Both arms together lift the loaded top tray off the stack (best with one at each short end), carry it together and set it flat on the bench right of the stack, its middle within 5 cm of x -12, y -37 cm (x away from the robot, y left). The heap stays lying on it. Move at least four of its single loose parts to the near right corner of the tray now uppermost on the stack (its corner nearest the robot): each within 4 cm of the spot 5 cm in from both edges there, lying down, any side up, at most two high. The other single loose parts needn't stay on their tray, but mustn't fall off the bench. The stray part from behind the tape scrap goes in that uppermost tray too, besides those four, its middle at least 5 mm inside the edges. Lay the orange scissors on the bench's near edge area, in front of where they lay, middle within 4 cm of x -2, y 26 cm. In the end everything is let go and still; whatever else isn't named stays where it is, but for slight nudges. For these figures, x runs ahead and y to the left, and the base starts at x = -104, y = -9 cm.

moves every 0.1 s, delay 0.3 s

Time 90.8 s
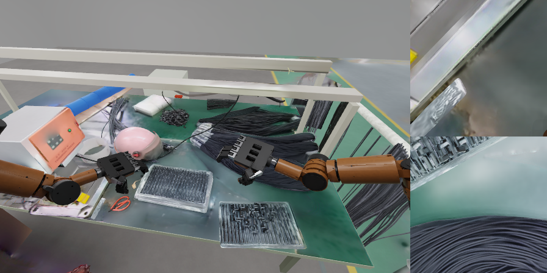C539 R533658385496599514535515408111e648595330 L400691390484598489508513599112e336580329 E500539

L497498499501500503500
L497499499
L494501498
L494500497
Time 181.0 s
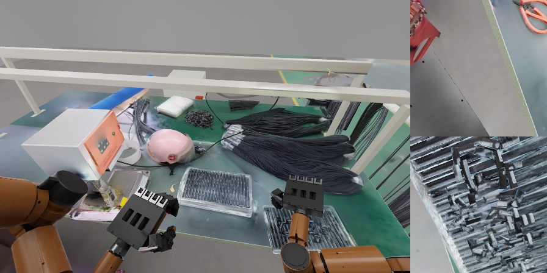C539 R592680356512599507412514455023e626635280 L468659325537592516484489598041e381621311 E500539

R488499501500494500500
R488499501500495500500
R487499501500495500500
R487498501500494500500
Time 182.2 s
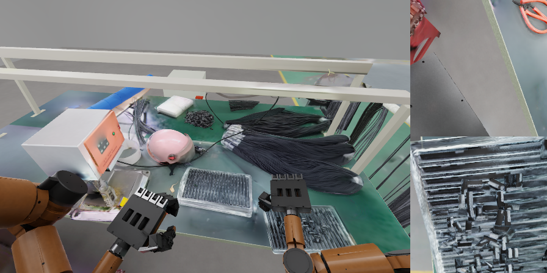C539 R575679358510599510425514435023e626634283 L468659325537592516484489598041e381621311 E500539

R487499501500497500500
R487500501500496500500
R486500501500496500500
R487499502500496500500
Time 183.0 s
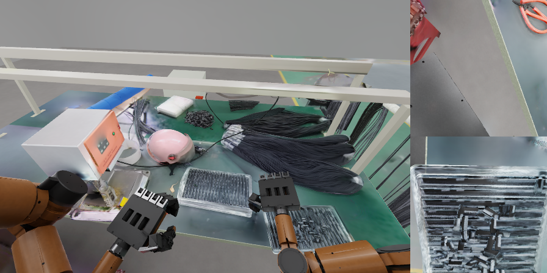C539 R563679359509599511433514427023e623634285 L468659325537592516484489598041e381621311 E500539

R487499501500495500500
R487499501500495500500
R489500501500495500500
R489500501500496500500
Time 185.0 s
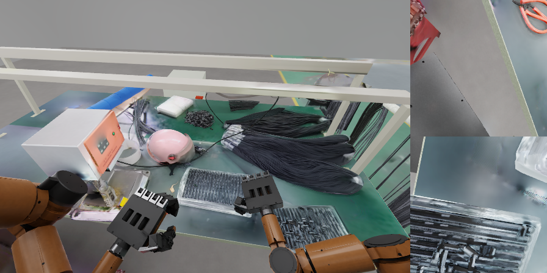C539 R546682361507599512446514417023e617632290 L468659325537592516484489598041e381621311 E500539

R499502500e500498506
R500501500
R500502500
R500503500
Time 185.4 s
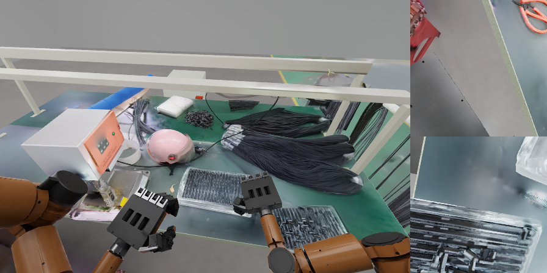C539 R545682361507599512446514417023e616632290 L468659325537592516484489598041e381621311 E500539

R500502500
R500502500
R500502499
R500502499
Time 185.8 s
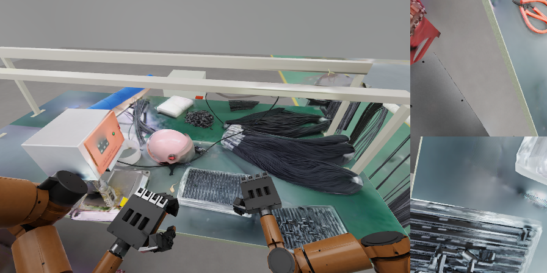C539 R545683361507599512446514417023e616632291 L468659325537592516484489598041e381621311 E500539

hold
hold
hold
hold
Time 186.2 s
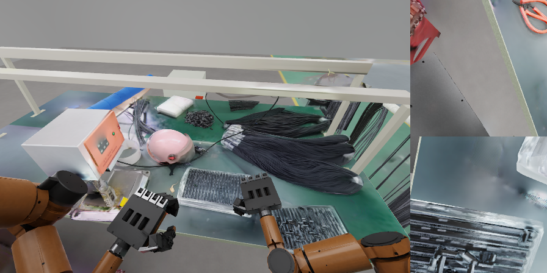C539 R546684361507599512446514417023e615632290 L468659325537592516484489598041e381621311 E500539

hold
R500500500500499500518
R500499500500498499518
R500494500
R500489500
R497474503
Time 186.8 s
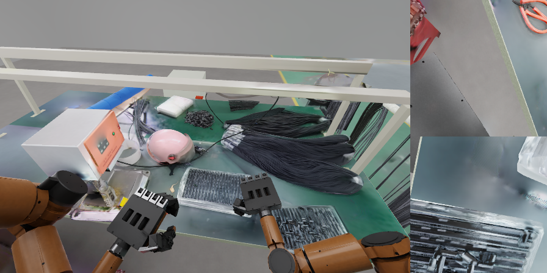C539 R545684361507599512447514416039e616632291 L468659325537592516484489598041e381621311 E500539

R494461505
R490459507
R487459510
R492477506
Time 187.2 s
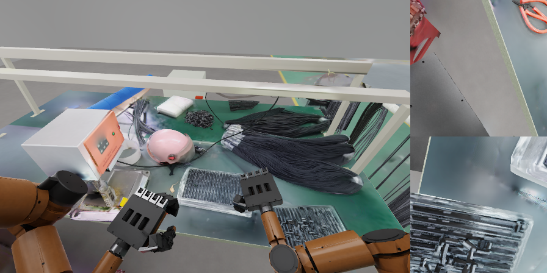C539 R545676361508599512448515416041e617631293 L468659325537592516484489598041e381621311 E500539

R498495501
R500499500
hold
R501499502e503500501
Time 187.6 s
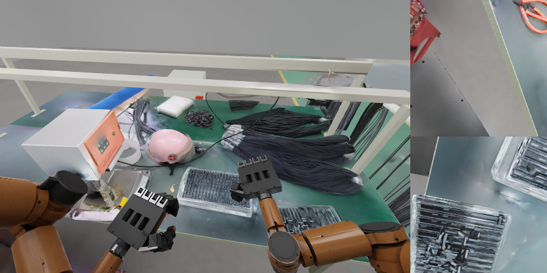C539 R541663364507599512448514416041e615629297 L468659325537592516484489598041e381621311 E500539

R506500508502498501500e511499503
R512501514505496502500e522498507
R519503518507495502500e531496509
R524505519507493502500e539493510
R529507518506490500500e547489510
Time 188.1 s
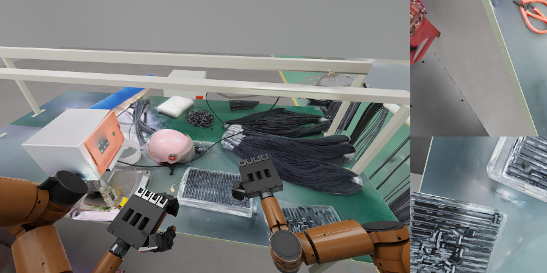C539 R543663366505599515450515415041e619629298 L468659325537592516484489598041e381621311 E500539

R535510515505488499500e553484508
R541514509504487498500e556479507
R546518503501486496500e556473505
R552522496497486495500e556468501
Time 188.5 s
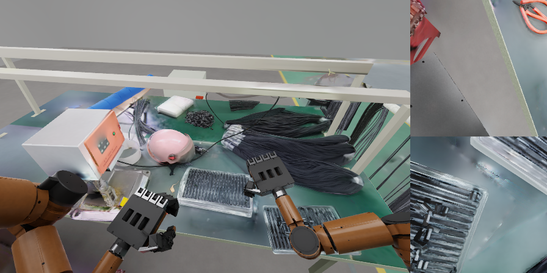C539 R553665374499597525461522411041e637624302 L468659325537592516484489598041e381621311 E500539

R558525490495487493500e553463498
R563526485493489492500e548460496
R566525480490491491500e544458494
R567522476489492490500e538457492
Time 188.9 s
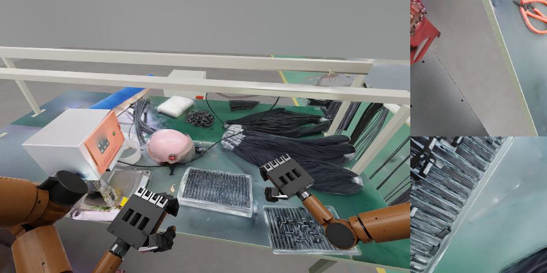C539 R573674373497597523483522404041e661612303 L468659325537592516484489598041e381621311 E500539

R566518476489494491500e531459491
R561515477489497492500e524463491
R551510480491499493500e518470492
R538506485494499494500e512478494
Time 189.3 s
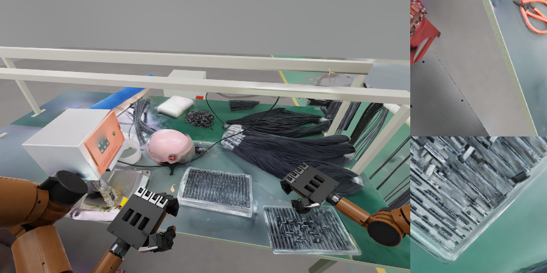C539 R600685363506600506499507400041e679594300 L468659325537592516484489598041e381621311 E500539

R523503491496499497500e507487496
R508501497e503495498
hold
hold
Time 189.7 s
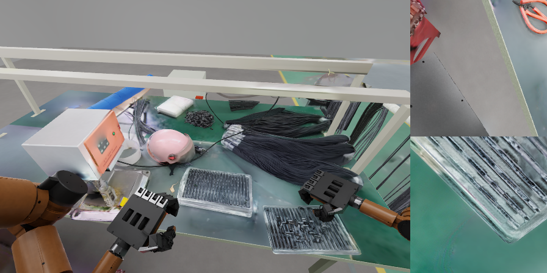C539 R619689355515599494501494400041e686583297 L468659325537592516484489598041e381621311 E500539

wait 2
R500504499
R501508498500501499500
R500507498
R499504499
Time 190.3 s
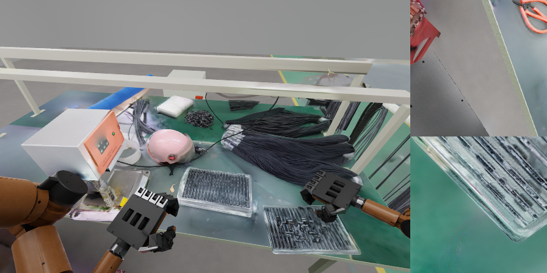C539 R621690355515599493501493400041e687582296 L468659325537592516484489598041e381621311 E500539

R500502497
R500501493
R500501492
R500501492
